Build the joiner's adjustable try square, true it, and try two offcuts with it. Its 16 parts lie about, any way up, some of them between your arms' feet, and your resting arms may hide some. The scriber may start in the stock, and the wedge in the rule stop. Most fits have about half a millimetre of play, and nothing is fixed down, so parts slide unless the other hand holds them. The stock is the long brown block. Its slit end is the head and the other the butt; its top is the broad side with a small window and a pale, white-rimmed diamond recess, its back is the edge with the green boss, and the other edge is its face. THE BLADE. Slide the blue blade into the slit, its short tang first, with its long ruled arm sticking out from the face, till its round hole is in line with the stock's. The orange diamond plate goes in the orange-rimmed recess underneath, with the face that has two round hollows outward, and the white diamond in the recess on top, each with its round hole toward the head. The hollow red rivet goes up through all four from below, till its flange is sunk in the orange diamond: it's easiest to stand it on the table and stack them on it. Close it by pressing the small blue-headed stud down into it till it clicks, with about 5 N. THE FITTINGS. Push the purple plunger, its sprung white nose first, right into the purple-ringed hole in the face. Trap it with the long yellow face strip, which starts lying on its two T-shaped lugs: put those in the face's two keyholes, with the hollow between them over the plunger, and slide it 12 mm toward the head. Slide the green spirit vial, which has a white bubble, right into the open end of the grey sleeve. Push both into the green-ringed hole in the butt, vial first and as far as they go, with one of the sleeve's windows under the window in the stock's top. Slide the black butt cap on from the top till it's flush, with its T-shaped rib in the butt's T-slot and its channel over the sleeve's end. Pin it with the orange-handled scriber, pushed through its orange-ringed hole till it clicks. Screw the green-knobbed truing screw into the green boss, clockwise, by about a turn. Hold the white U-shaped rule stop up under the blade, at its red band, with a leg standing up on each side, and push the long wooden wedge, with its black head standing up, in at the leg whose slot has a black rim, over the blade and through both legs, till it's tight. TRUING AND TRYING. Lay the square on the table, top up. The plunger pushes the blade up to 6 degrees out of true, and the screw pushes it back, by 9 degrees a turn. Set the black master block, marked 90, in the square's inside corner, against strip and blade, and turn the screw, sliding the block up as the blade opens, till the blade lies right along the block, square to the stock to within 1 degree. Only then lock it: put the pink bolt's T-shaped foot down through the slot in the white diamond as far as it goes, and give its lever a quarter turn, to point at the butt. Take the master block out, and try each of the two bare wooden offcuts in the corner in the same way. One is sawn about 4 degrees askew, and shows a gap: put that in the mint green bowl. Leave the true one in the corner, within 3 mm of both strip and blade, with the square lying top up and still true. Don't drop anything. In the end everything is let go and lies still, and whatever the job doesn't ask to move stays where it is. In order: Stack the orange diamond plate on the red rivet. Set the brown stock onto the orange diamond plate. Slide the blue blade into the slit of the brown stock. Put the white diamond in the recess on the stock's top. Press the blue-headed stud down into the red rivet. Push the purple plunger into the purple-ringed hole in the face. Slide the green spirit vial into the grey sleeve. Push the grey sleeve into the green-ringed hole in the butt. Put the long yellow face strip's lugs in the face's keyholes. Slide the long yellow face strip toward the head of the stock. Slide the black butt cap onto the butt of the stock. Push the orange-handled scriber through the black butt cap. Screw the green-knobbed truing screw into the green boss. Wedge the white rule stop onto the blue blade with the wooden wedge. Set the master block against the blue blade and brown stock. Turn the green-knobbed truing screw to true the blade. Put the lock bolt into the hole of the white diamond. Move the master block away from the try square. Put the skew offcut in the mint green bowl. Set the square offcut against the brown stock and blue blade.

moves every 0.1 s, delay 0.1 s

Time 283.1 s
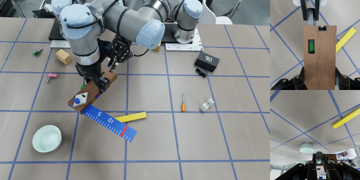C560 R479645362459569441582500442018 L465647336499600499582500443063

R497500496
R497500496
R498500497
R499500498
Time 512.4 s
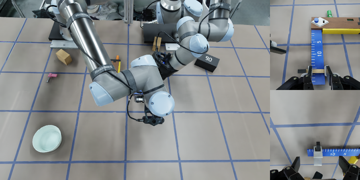C560 R523680344501586552400500501087 L523678364450586501501500600034

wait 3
R498501500499498499500
R491501498496493496500
R481502497491485491500
R469502496485476487500
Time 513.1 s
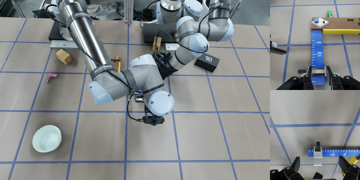C560 R523680344501586551400502499087 L523677364450586500501500600034

R458502497481469484500
R451501500478465483500
R449501503477464485500
R452501506478467488500
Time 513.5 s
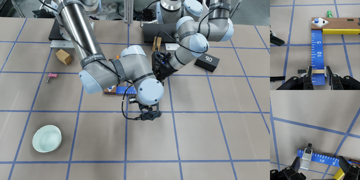C560 R514680343502593538404512475087 L523677364450586500501500600034

R461501507483474491500
R473501506488482495500
R483501504493489497500
R490501502496494499500
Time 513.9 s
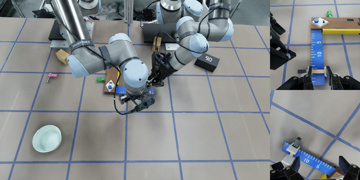C560 R504680345503597523415514450087 L523678364450586500501500600034

R495501501498497499500
R497501500
R498501500
hold
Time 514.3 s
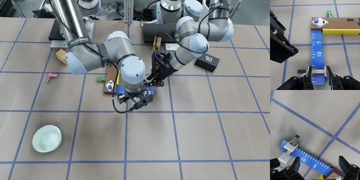C560 R503680345503598521416514448087 L523678365450586500501500600034

hold
R498501501
R494502502498497499500
R488505504495492499500
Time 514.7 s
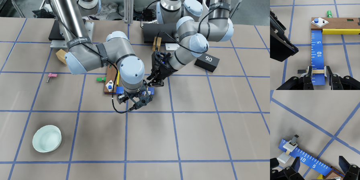C560 R503680345503598521416514447087 L523678365450586500501500600034

R480509508492486498500
R471512512488481497500
R463515517485476497500
R455516523482471497500
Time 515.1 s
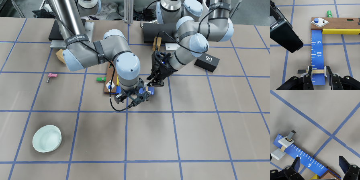C560 R499682347503599515422512438087 L523678365450586500501500600034

R448516530479468499500
R443515537477465500500
R439514544476464502500
R437512550476464505500
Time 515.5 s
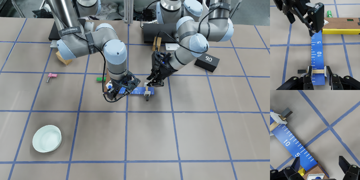C560 R487686354503600499441501419087 L523678364450586500501500600034

R436509555476465507500
R438506558477467509500
R441504558479469510500
R446502557481472510500
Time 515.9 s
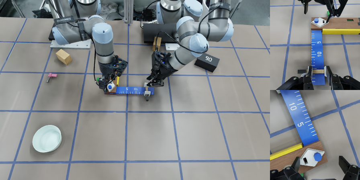C560 R472689366501598479467481407087 L523678364450586500501500600034

R453500552484476510500
R462499544487481509500
R472499533490487507500
R482499521494492504500
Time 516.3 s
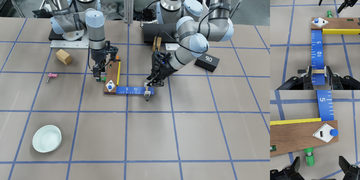C560 R460689379499594466489466407087 L523678364450586500501500600034

R490500512497495502500
R495500506498498501500
R498500503
hold
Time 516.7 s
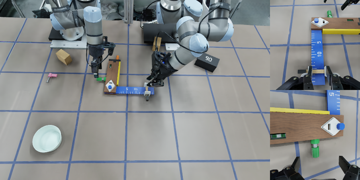C560 R457689383498592462495462408087 L523677364450586500501500600034

hold
hold
hold
hold
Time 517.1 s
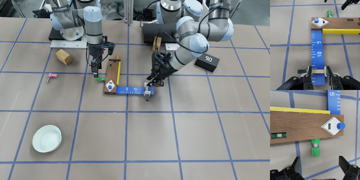C560 R457689384498592461496461408087 L523677364450586500501500600034

hold
L506501499
L521501498499501498500
L543502497498503496500
L568502498497505493500
L591503502496507491500
L608503509497509490500
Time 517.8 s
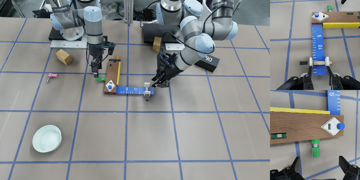C560 R457689383498592461495461408087 L532678363452588500503502600034

L617502517497511489500
L619501527499512490500
L613500534500513491500
L601499538501513493500
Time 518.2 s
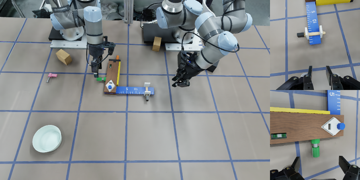C560 R457689383498592461495461408087 L559678365460592501512504599034

L583499538501511495500
L561499531501509497500
L538499522501506498500
L522500514501503499500
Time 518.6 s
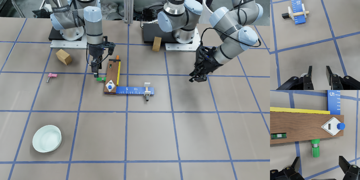C560 R457689383498592461495461408087 L582678374466594505522503598034

L510500508
L505501505
L502501503
L500501502
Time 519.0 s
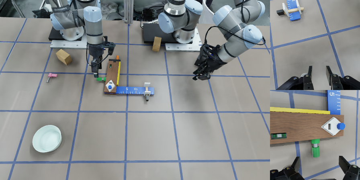C560 R457689383498592461495461408087 L585677376466594506523502597034

hold
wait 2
L503501502
L514502509500503499500
L529504520501505499500
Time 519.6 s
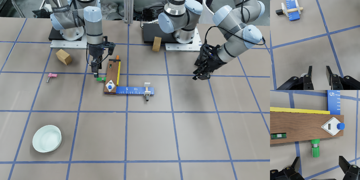C560 R457689383498592461495461408087 L585678376466594506523502597034

L545507533502508499500
L558509547503511499500
L566510560503514501500
L568510571503515502500
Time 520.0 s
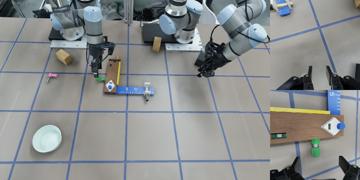C560 R457689383498592461495461408087 L595679383467594509529501596034

L564509577503516504500
L556507579503516506500
L545505575503515507500
L534504565503513507500
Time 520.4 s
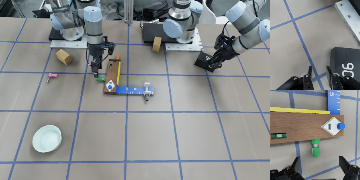C560 R457689383498592461495461408087 L612682403466593517543499590034

L523502550502510506500
L514501532501506504500
L508500519500504502500
L504500509
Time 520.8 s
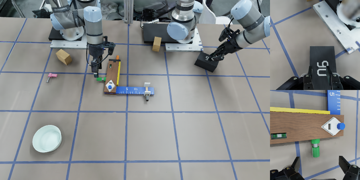C560 R457689383498592461495461408087 L617682413464591521549499587034

L502500504
L501500502
hold
hold
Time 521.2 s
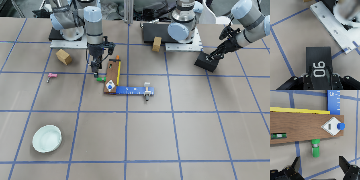C560 R457689383498592461495461408087 L618682415463591521550500586034

hold
hold
L501504499500499500540
L501507499500499500540
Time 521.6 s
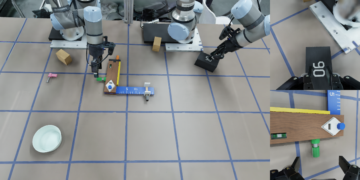C560 R457689383498592461495461408087 L618682415464591521550500586034

L501510499500499500540
L501513499500499500540
L501514499500500500538
L501514499500500500522
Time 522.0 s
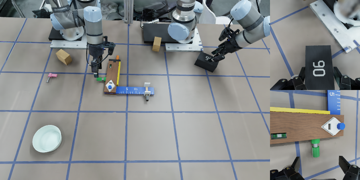C560 R457689383498592461495461408087 L618685415464591521550500587074

L501511500500500500514
L501510500501500500513
L500510500
L500509500
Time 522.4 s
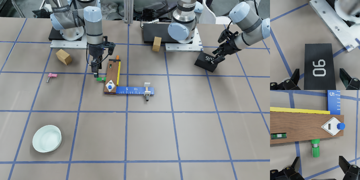C560 R457689383498592461495461408087 L619687415464591521550500587087

L499509500
L499509500
L498508501
L498507501
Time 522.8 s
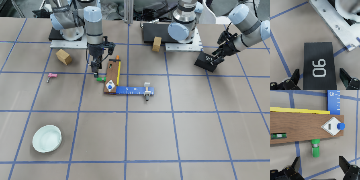C560 R457689383498592461495461408087 L619689415464591522550499587087

L498507501
L498506501
L497506501
L497505501
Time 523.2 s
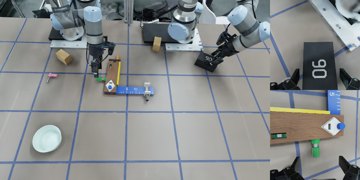C560 R457689383498592461495461408087 L619691415464591522550499587087

L497505501
L498504501
L498503501
L498503501
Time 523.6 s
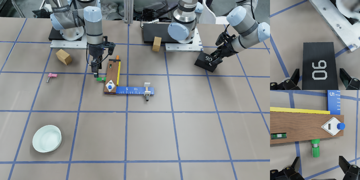C560 R457689383498592461495461408087 L618692416464591522550499587087

L498504500
L498504500
L498504500
L498504501
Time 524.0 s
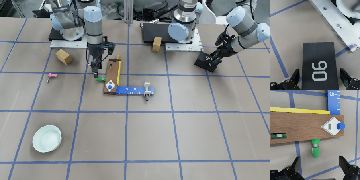C560 R457689383498592461495461408087 L618693416464591522550499587087

L498504501
L498504501
L498503501
L498502500
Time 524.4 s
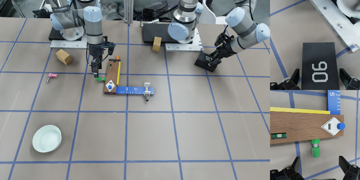C560 R457689383498592461495461408087 L617693416464591522550499587087

hold
hold
hold
L499501500500500501460
L500501500500500501460
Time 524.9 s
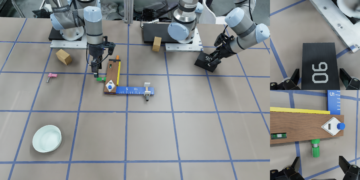C560 R457689383498592461495461408087 L617694416464591522550499587087

L500500500500500501460
hold
L501500500499500500460
L501497500499499500460
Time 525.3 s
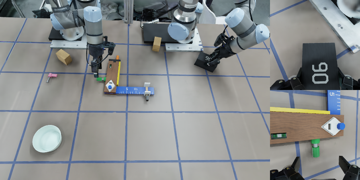C560 R457689383498592461495461408087 L617694416463590522550499587071

L502497499499499499460
L502497499
L501498500
hold
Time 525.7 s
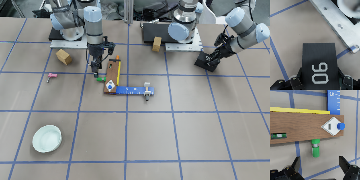C560 R457689383498592461495461408087 L617694416463591521550500587071

hold
L501487500
L501474500
L501463500
L502455500
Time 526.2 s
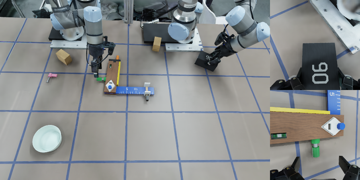C560 R457689383498592461495461408087 L617691416463591521549500587071

L501463500
L501474500
L501484500
L501492500
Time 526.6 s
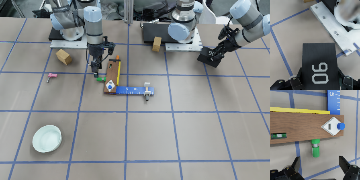C560 R457689383498592461495461408087 L617682416463591521549500587071

L501496500
L501498499
hold
hold
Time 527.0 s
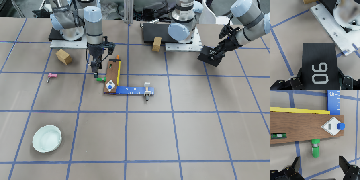C560 R457689383498592461495461408087 L617681416463591521549500587071

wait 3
L499501499
L498501495500500499490
L495501488500498498490
L490501479500497496490
L485501470500495495490
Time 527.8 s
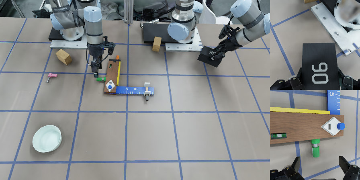C560 R457689383498592461495461408087 L617681415464591521549499587071

L478501462500494493490
L471501454499492493490
L463501447499491492490
L454500442498490492490
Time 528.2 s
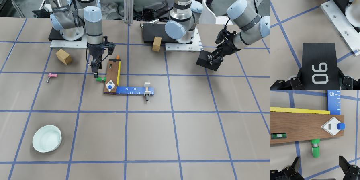C560 R457689383498592461495461408087 L612681406468593519545497589071

L443499439497489492490
L432498438496488493490
L421496439496488495490
L411495441495487496490
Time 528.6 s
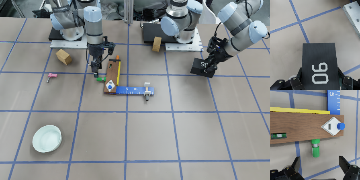C560 R457689383498592461495461408087 L597681390474595514535496594071

L401494446495487498490
L392492452495487500490
L384491461496487502490
L379489470496488504490
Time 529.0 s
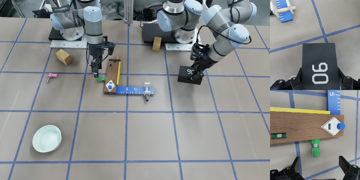C560 R457689383498592461495461408087 L576680379474596508526499597071

L376488480497488506490
L376487490498489507490
L378486500500490508490
L383486508501491508490
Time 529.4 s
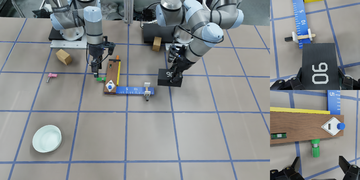C560 R457689383498592461495461408087 L547677373470595502516503599071

L390486515502492508490
L399487520503493508490
L411488523503494507490
L425490523503496506490
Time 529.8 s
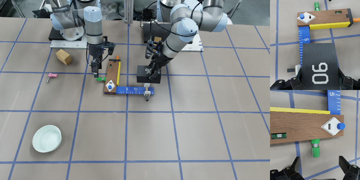C560 R457689383498592461495461408087 L520674376464593501509502600071

L440492521503497505490
L457494516502498504490
L473496510501498503490
L484497506
